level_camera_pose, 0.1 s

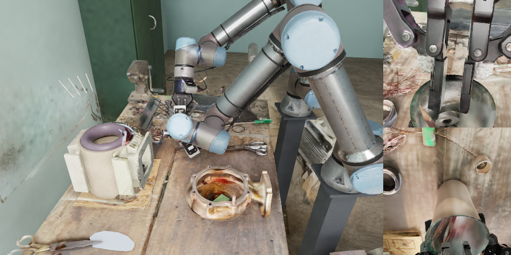R -44 586 962, -7 88 -48, 99 0 -15, 15. L -42 644 960, -2 64 77, 100 -1 3, 64. Camera 713, 0 53 84, 100 0 0
R489646490493588452599500485015 L489661490498564577600499503064

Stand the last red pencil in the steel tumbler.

R490641494493588452599500485021 L489661490498564577600499503025
